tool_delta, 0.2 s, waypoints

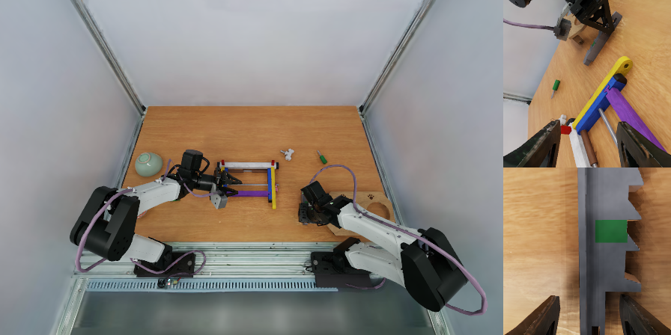R 207 839 282, -13 95 27, 99 15 -5, 43. L -53 727 345, 93 36 1, -31 81 -49, 42. Camera 858, 0 86 51, 100 0 0

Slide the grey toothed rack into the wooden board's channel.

R500500500500500500457 L500500500500500500501
